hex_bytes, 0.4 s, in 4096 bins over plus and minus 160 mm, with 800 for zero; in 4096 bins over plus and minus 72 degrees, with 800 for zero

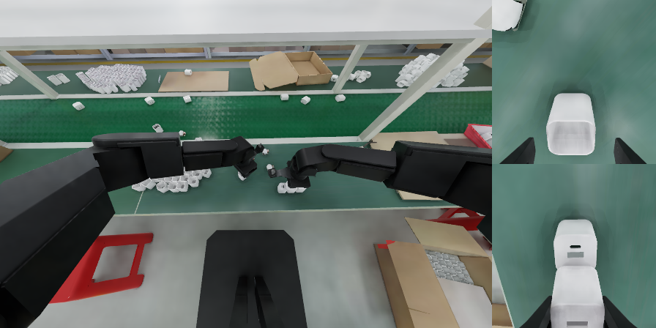R 182 523 215, 1 100 0, 1 0 100, 32. L -15 543 279, 0 100 0, 64 0 -77, 55. Base. Camera 602, 0 86 50, 100 1 0

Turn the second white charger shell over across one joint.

8407FE7FF7FE8087F5BB68038037FF8008008006FC800800800
